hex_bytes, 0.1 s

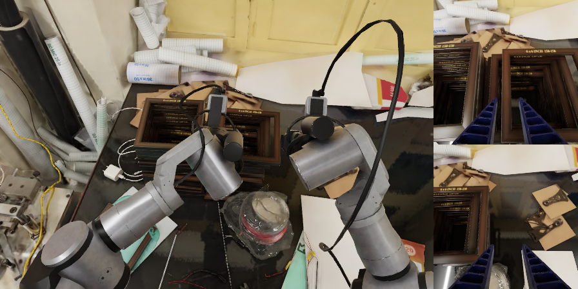R 215 657 479, 9 71 70, 99 0 -12, 40. L 10 686 531, 9 62 78, 99 0 -11, 32. Camera 957, 0 81 58, 100 0 0

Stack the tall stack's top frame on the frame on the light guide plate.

8008008008008008009C47D97FD84E800800800B21
